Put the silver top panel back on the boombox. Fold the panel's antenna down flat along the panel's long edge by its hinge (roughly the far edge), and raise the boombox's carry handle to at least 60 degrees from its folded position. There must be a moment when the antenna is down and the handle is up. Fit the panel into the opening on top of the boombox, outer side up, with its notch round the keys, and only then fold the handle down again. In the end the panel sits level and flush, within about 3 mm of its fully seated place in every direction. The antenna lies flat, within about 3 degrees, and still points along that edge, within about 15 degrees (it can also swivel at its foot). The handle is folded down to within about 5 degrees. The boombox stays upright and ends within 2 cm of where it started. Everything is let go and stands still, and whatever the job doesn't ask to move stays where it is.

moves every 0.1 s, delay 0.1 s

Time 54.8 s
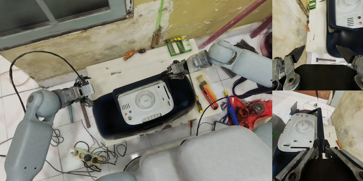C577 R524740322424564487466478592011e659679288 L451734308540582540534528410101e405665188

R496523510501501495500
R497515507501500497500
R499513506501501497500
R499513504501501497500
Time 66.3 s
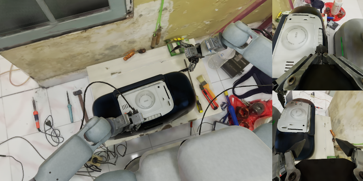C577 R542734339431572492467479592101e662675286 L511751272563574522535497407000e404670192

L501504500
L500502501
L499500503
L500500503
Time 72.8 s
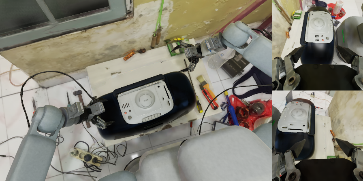C577 R542734339431572492467479592101e662675286 L472733280564574521536496407101e408657178

hold
hold
hold
hold
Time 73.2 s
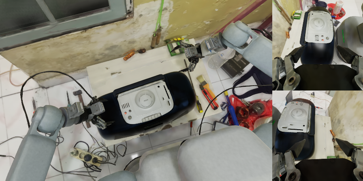C577 R542734339431572492467479592101e662675286 L472733280564574521535496407101e408657178

hold
hold
hold
hold
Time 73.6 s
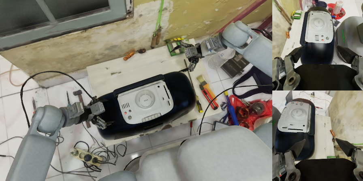C577 R542734339431572492467479592101e662675286 L472733280564574521535496407101e408657178

done
